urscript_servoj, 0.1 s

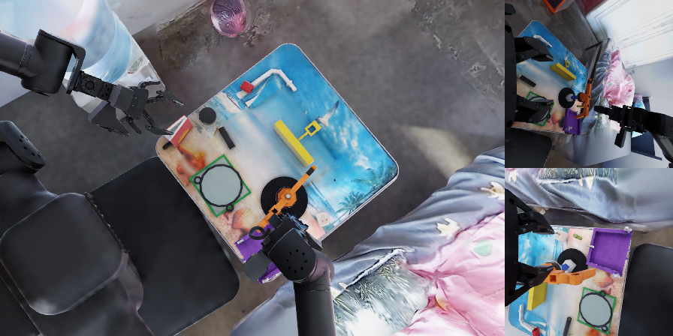R joints -78 -60 100 -112 39 -36 61, 383 -217 227, 19 2 -98, -12 99 0, 52. L joints -2 106 -42 -142 56 -7 0, 328 169 347, 51 -72 -48, -85 -49 -16, 67. Camera 313 -153 1497, 7 9 -99, 78 -62 0
servoj([-1.3578, -1.0441, 1.7490, -1.9575, 0.6884, -0.6259, 1.0593]) # right
rq_move(127) # right
servoj([-0.0399, 1.8570, -0.7333, -2.4834, 0.9844, -0.1201, -0.0077]) # left
rq_move(92) # left

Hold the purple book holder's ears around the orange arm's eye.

servoj([-1.2921, -1.1978, 1.7668, -2.1507, 0.8384, -0.5103, 1.0311]) # right
rq_move(114) # right
rq_move(90) # left
